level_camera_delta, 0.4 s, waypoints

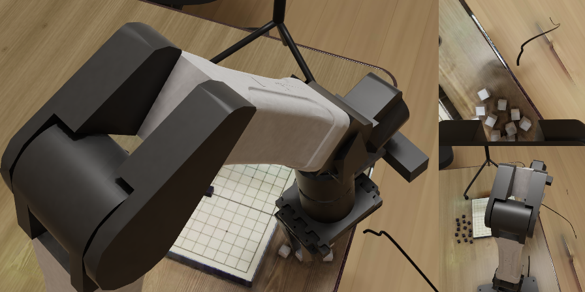R 97 683 361, 19 97 14, 59 0 -81, 16. Camera 697, 0 80 60, 100 0 0

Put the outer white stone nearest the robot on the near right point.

R499486499500500500487
